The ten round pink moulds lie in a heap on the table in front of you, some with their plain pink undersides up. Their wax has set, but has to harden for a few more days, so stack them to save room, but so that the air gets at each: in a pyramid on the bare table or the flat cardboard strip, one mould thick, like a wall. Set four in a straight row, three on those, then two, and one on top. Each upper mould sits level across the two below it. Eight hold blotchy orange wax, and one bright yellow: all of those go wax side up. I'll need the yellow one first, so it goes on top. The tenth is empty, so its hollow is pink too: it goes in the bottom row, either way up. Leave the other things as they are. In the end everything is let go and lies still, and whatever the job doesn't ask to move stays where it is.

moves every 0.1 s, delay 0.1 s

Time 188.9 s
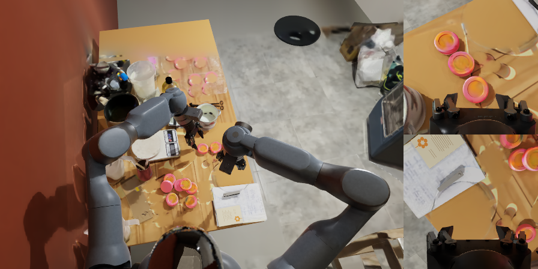C560 R525754359502599512415495552074e601659305 L498772394536593488463501407067e430669336

R442512492489518507500e463503532 L497490502
R441511491489518507500e463506529 L498496502
R446510494490518506500
R448510493490516506500
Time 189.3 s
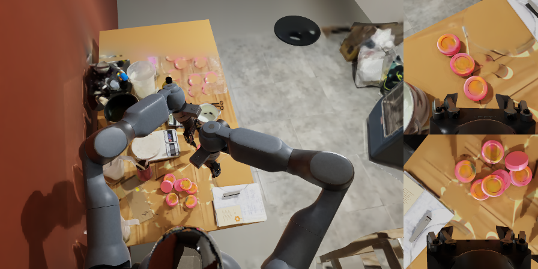C560 R501759354494600496432499573074e587662316 L498769395536593488463502407067e429668335

R462507496493512505500
R474505498496508504500
R488502501498504502500 Le495505501
R496500501e497497501 Le495505501
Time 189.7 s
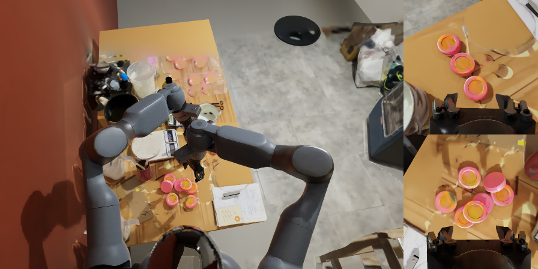C560 R490762352489599490441502581074e580666321 L497769395535593488463502407067e428668336

hold
hold
hold
hold
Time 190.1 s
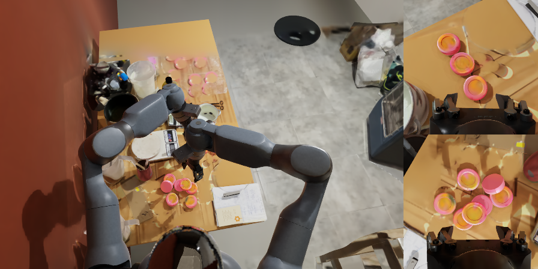C560 R489762352488599489441502581074e579665321 L498769395536593487464501407067e428669336

hold
hold
hold
hold
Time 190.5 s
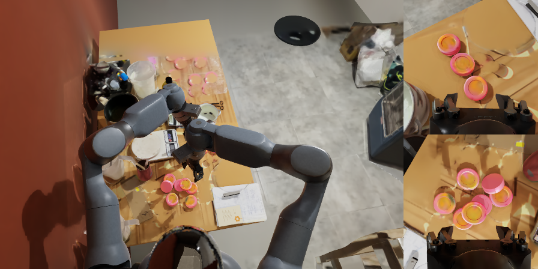C560 R490762352488599489442502581074e579666322 L498769395536593488463502407067e428669336

R496508497
R492515495
R489525491
R488530491
R493529491
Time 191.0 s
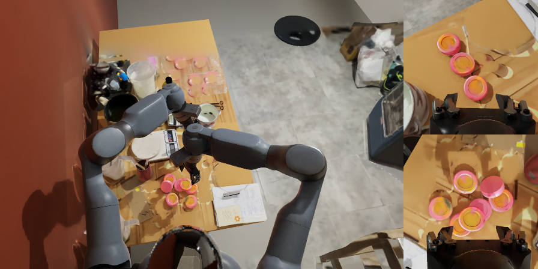C560 R485770350488599490442501581074e577669324 L498769395536593488464502407067e428669336

R497524494
R499518497
R498515497
R499508499501500500467
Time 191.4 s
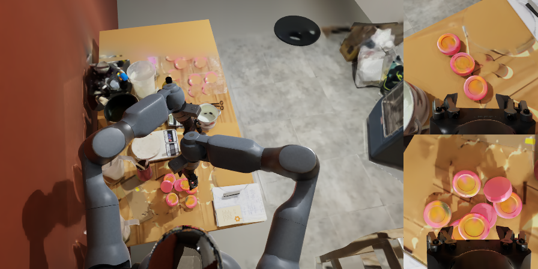C560 R484778349488599489442502581074e575673325 L498769395536593488464502407067e428669336

R500504500500500500467
R501501499500500500477
R501501500500501500486
R501500500500500500486
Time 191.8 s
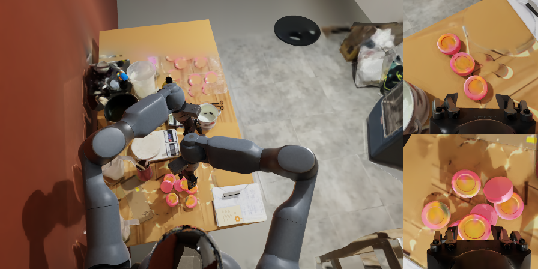C560 R484779349488599490442501581056e575674326 L498769395536593488464502407067e428669336

R501500500500500500486
hold
R501491500
R500481500
R500467503500504500490
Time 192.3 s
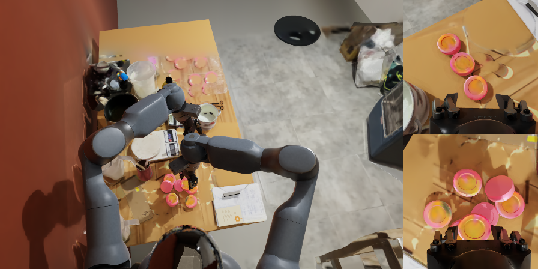C560 R485776349488599490442502581056e576672325 L498769395536593488464502407067e428669336

R502460504500507500490
R518473523501510501490
R533489540501512501490
R543498549500514500490
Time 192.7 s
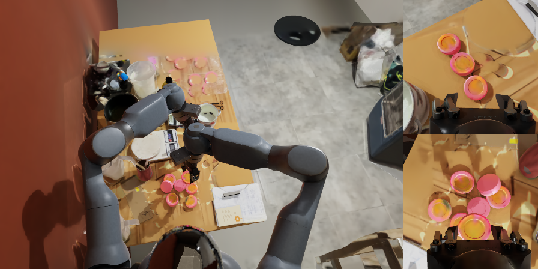C560 R492765357487599491454502589056e580668322 L498769395536593488464502407067e428669336

R542500549500513500490
R543500549500513500490
R544500549500513500490
R543500550501514500490
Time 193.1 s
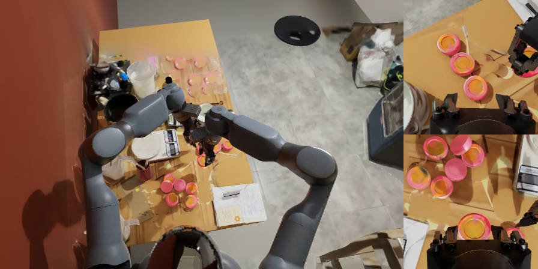C560 R508765376485599493470502595056e584670320 L498769395536593488464502407067e428669336

R544501550501514500490
R541501546500512500490
R538502543500512500490
R523513528501508500490
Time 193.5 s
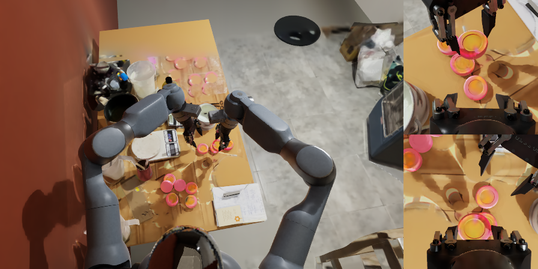C560 R524766395484599496487502599056e584674321 L498769395536593488464502407067e428669336

R512523515500504500490
R503525504
R501521502
R500515501
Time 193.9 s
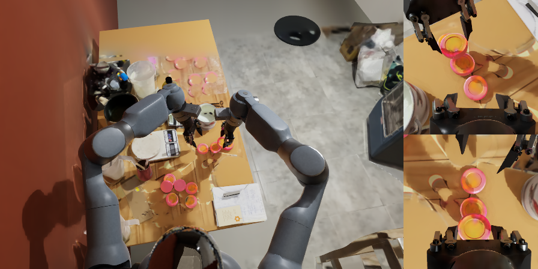C560 R527775399484599497491502600056e583678323 L498769395536593488464502407067e428669336

R499512500e497501502
R499505501e497497501
hold
R499499502
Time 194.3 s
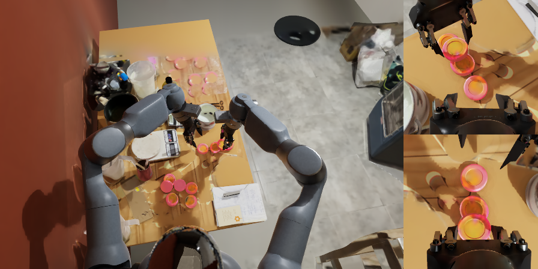C560 R528779399485599496491502600056e582679323 L498769395536593488464502407067e428669336

R498499501
R498499501
hold
hold
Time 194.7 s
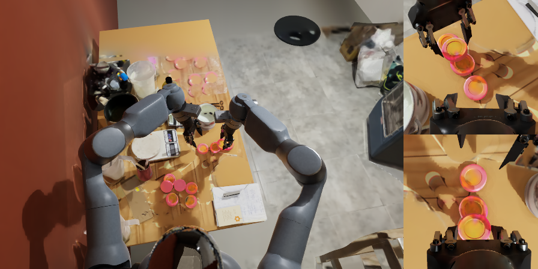C560 R527778399484599497491502600056e582679324 L498769395536593488464502407067e427669336

hold
hold
R500499500500500500516 L494499489501500503505
R500499500500500500516 L487499478502500505505
R502491500500500500513 L479496458504501508500
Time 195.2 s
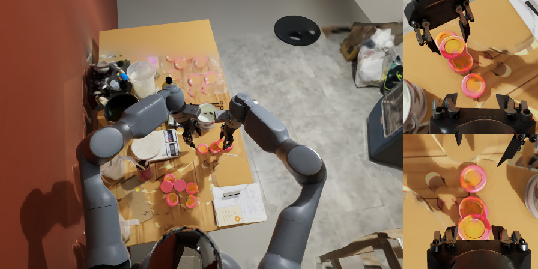C560 R527778399484599497491502600067e582678323 L495769392532594490465502406070e424664333

R503483500 L472497444504501510500
R505474501 L470496433504502512500
R506470500 L468498431504502513500
R504472501 L470497433504503512500
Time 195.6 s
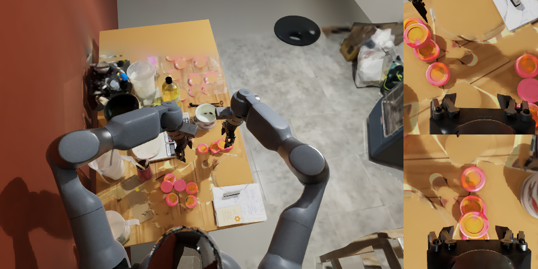C560 R529769399485599496490502600071e583675322 L483767369516599497465503406071e414650323

R503478501 L470497437504502511500e498457469
R501489500 L477498451502502508500e509461474
R501496501 L481498466502502507500
Re499493499 L490500484501501504500
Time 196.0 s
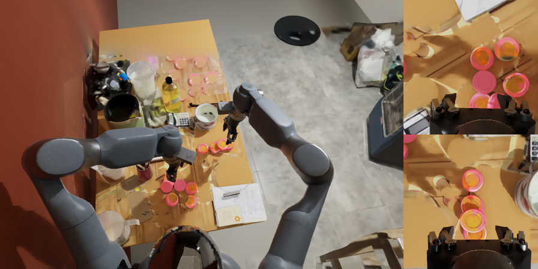C560 R530764399485599497490502600071e583671321 L473765350504600502464503407071e413637314

Re499493499 L498500492e505494497
R502499500 L500501498
hold
hold
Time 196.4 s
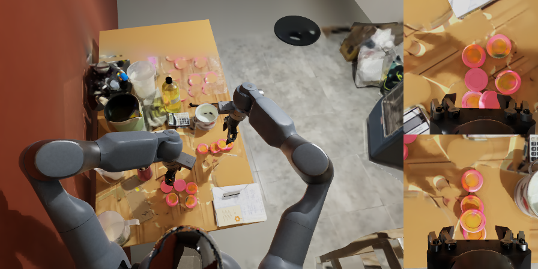C560 R530763399484599497491502600071e583670321 L473765349503600501463502407071e414635313

hold
hold
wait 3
L503508498
L507516497
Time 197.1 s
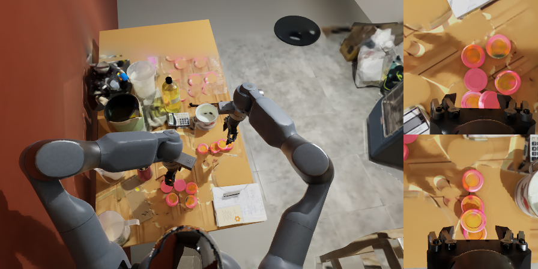C560 R530764399484599497491502600071e583670321 L473766349503600502463503407071e416636314

L508527494e522504512
L509532495e526505513
L502530497
L500525499
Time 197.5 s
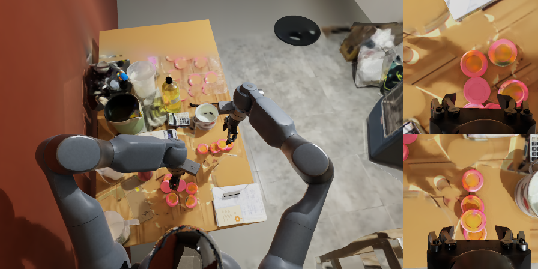C560 R530763399484599497491502600071e583670321 L477778347503600501463502407071e422638318

L500518501
L500515501e510504505
L499508502500499500470e509500502
L499503501500499500470
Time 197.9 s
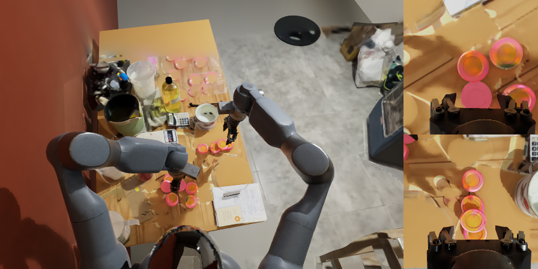C560 R530763399484599497491502600071e583670321 L476784346502600501463502407063e425641321

L500500502501500500479
L500500502500500500490
L500500502500500500490
L500500502500500500490
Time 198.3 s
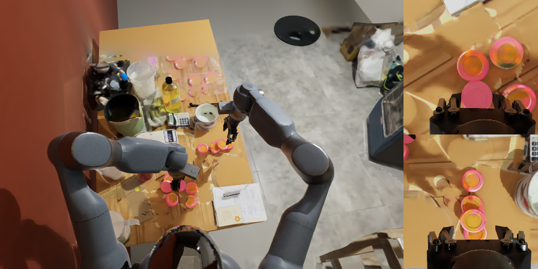C560 R530763399484599497491502600071e583670321 L476784347503600501463502407053e425641321

hold
hold
L500490500
L500480500
L503467505
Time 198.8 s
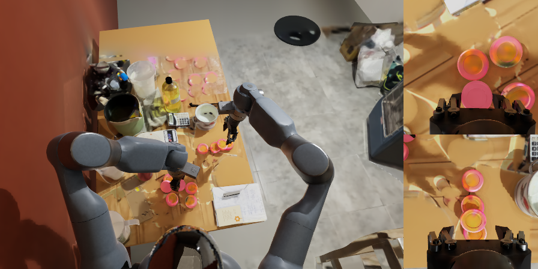C560 R530763399484599497491502600071e583670321 L476780347502600501463502407053e425639320

L504461508
L511475535
L517492557
L519500568
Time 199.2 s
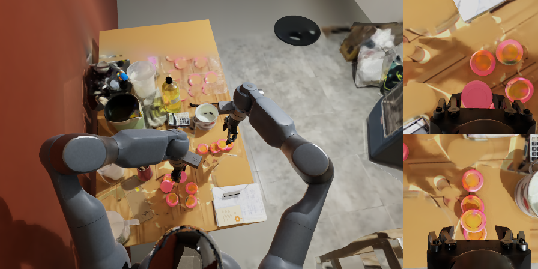C560 R530763399484599497491502600071e583670321 L480771358502600500462501407053e428637319

L518499569
L517499566
L516500563e518535523
L511511544e508535521
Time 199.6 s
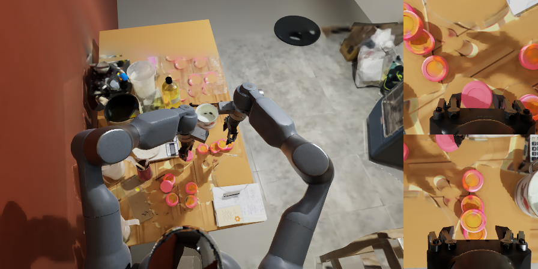C560 R530763399484599497491502600071e583670321 L485771383501600500462501407053e438647327

L509522526
L504525508
L502521503
L499516502e489518507
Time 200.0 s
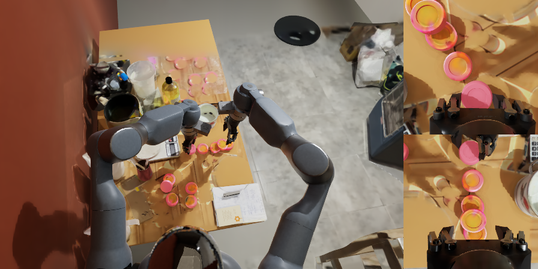C560 R530763399484599497491502600071e583670321 L487780390503600501463502407053e439658333

L500513501e487519507
L502507499
L502501499
hold
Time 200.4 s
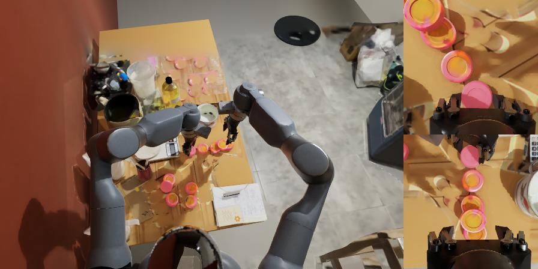C560 R530763399484599497491502600071e583670321 L488784390502600501463502407053e437662335

hold
hold
L500499501500500500516
L499498500500500500516
L500489500501500500512
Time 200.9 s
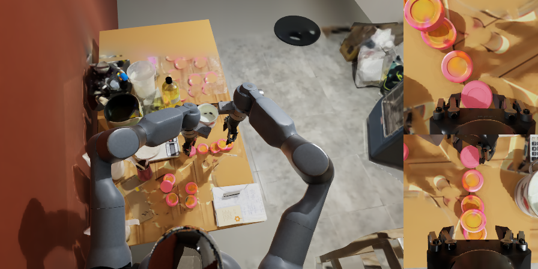C560 R530763399484599497491502600071e583670321 L487783390502600501463502407064e436662334

L500479500e488495498
L500476490498505498506e481494496
L500479480495510496505
L499485465493520494500
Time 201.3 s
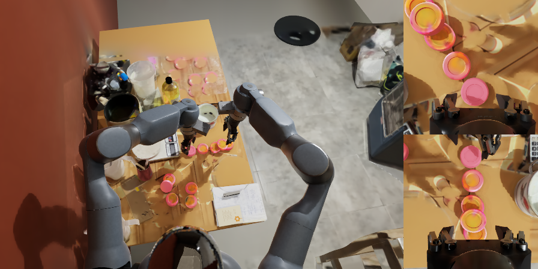C560 R530763399484599497491502600071e583670321 L487775387505600498457501410071e430659333

L498489454491527491500
L495491447489528491500
L496491447489528491500
L497491451490527491500
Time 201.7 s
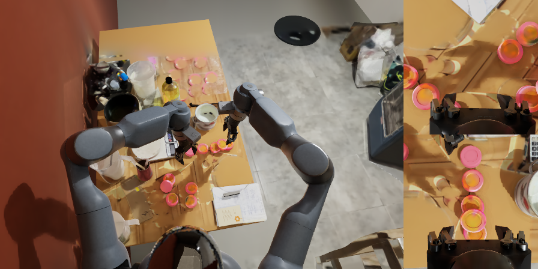C560 R530763399484599497491502600071e583670321 L486770369515597481424499435071e420657329

L496492454491525492500
L498494466493518494500
L499496476495512496500e501494497
L499499488498506498500e504493498
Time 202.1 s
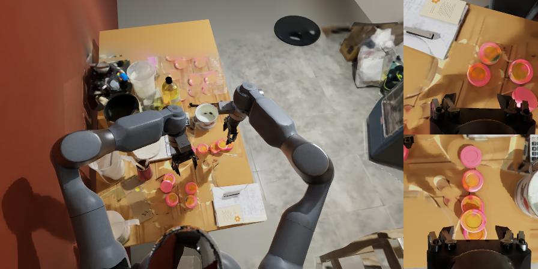C560 R530763399484599497491502600071e583670321 L485768355517593467409502458071e415657328

L499500496
hold
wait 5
L503507494
L505513488
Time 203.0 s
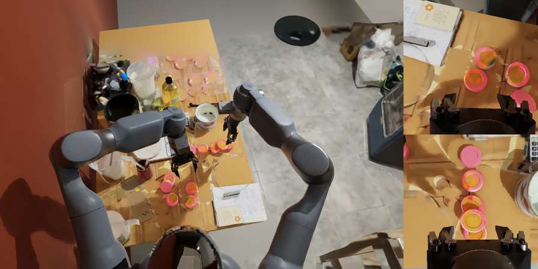C560 R530763399484599497491502600071e583670321 L486768354517593467409502459071e416656328

L505522480
L506527478
L504527481
L503523487
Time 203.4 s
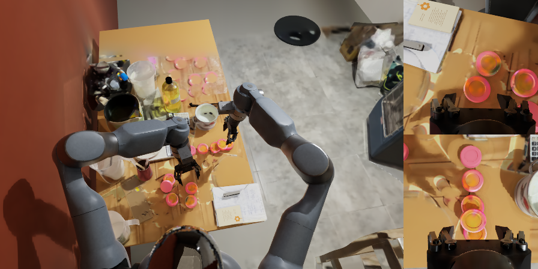C560 R530763399484599497491502600071e583670321 L489778347517593467409502460071e417658329

L502518492e507506505
L501514494
L500508497500500501470
L500504498499500501470
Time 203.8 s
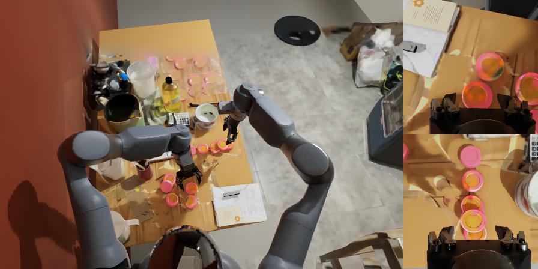C560 R530763399484599497491502600071e583670321 L489784345516593467409501459063e419660330

L500501499500500500479
L500501500500500500489
L500501500500500500489
L500501500500500500489
hold
R506497493 L500491500
R512493485 L500481500
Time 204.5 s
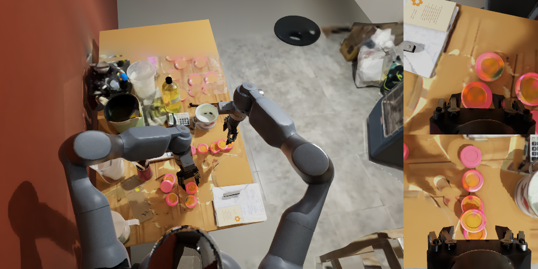C560 R531763398484599497490502600071e586669319 L489783344516593466408501460053e418658330

R524486473 L502467504500491500490
R530483463 L504460507500483500490
R534480457 L512472529501476500490
R534480454 L522485549501472500490
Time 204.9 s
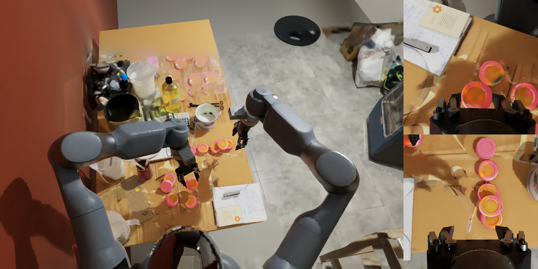C560 R543756385484599497491502600071e599664308 L491770348523593470420500440053e417655327

R532480456 L526493561501470500490
R530481459 L527493563501470499490e522505508
R522487469e519488467 L526494563502471499490e523506508
R515491479e511488477 L524494565502471501490
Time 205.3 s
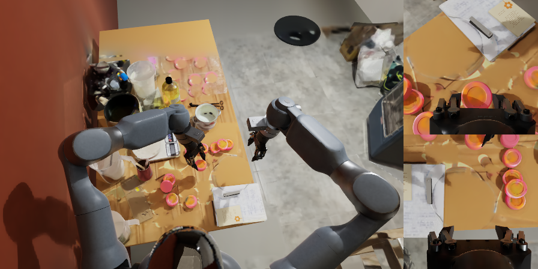C560 R556749370484599497491502600071e611660294 L502768371534593483453500412053e424657330

R506496489 L524494560501472500490
R502498497 L524494557501473499490
L514507539501483500490
Re496491499 L507519522501492500490
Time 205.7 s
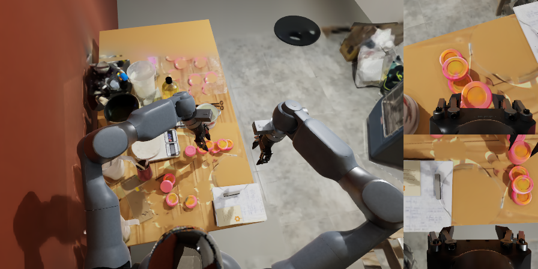C560 R558748368484599497491502600071e613657290 L511769391537593496486501401053e431663334

Re495488499 L502523508500497500490
L500520503e497517505
L500514502e494514504
L501510501
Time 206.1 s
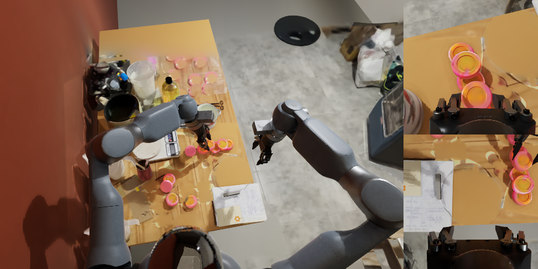C560 R558748367484599496490502600071e612655290 L511778392537593496488500401053e433669336

L500504503
Re496491499 L500500503
Re496492499 L499500502
L499499502
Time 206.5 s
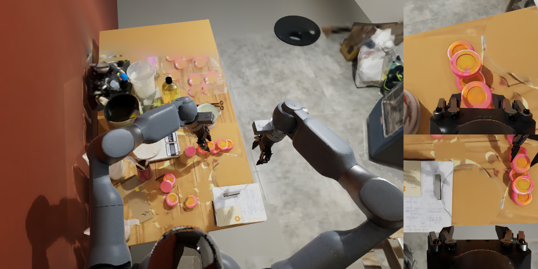C560 R558748368484599497491502600071e611654290 L511779392537593496489500401053e433671337

L499499502
L499500502
L499500502
hold
hold
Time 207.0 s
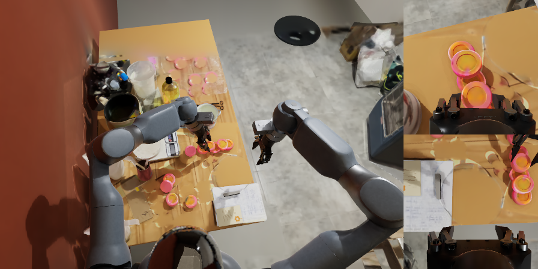C560 R558748368484599497491502600071e611654290 L511779393537593496489501401053e433671337

hold
hold
hold
hold
L500499499500500500516
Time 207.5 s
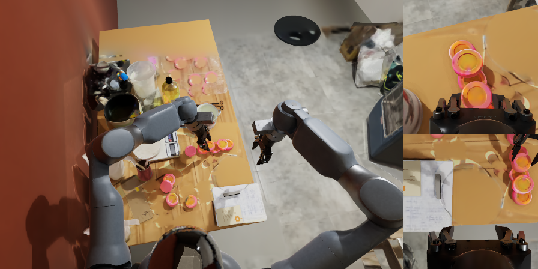C560 R558748368484599497491502600071e611653290 L511779393537593497489501401053e433671337

L500499499500500500516
L497489500500500500512
L493478500
L486476486501502501505e478481492
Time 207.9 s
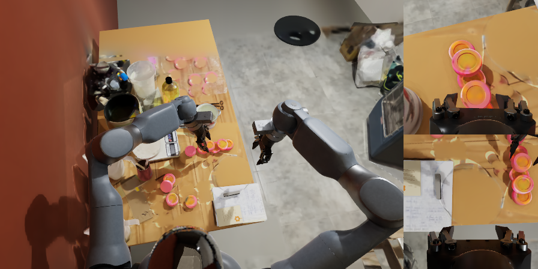C560 R558748368484599497491502600071e611653290 L509775393537593497489501401067e430668335

L482481469501504502505e471476488
L481489447500506503500
L478494436501508505500
L476497430500509505500
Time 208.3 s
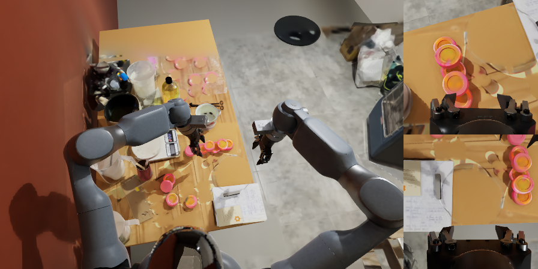C560 R558748368484599497491502600071e611653290 L500769377532595497483503401071e419657329

L476497430500509505500e482463475
L475497431501509505500e489460472
L473496431501509506500
L474496434500508505500
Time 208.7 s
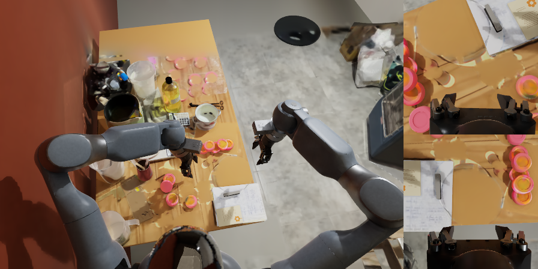C560 R558748368484599497491502600071e611653290 L490767351525597496472503404071e412644319

L476497438500508505500
L483498452500506504500e503472477
L488498465500505503500e511472480
L492498484501503502500
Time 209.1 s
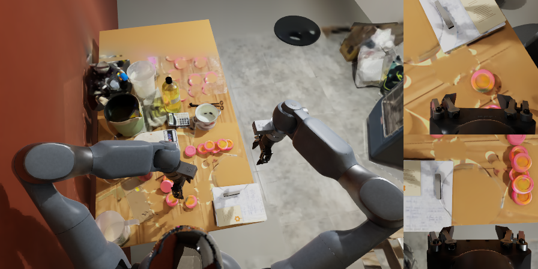C560 R558748368484599497491502600071e611653290 L483766332519598494464501407071e409636311

L498500494
hold
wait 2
L505507497
L510515495
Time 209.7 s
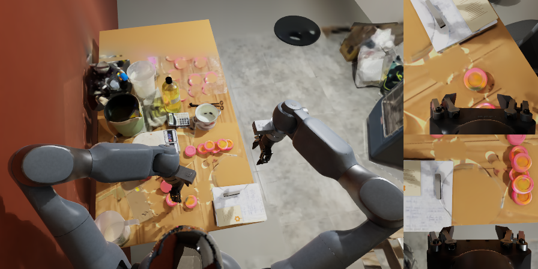C560 R558748368484599497491502600071e611653290 L484767331519598495464502407071e412634311

L513524492
L514530492e529506517
L509528493e527505514
L503523498
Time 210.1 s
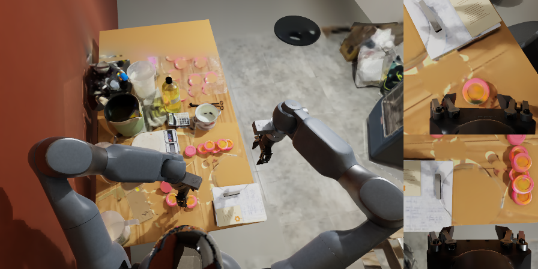C560 R558748368484599497491502600071e611653290 L489778328519598494463502407071e419638317

L502518499
L503515499
L502508500500500500470
L500503500500500500470
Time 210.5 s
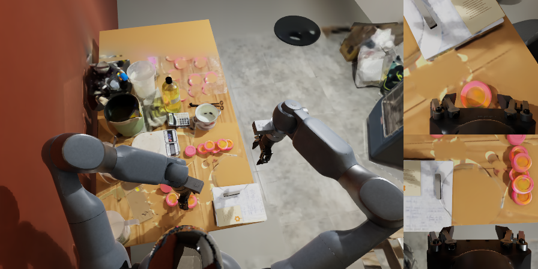C560 R558748368484599497491502600071e611653290 L489783328519598494463501407063e422641320

L500500501500500500479
L500500501500500500489
L500500501500500500490
L500500501500500500490
L500489501
L500479500
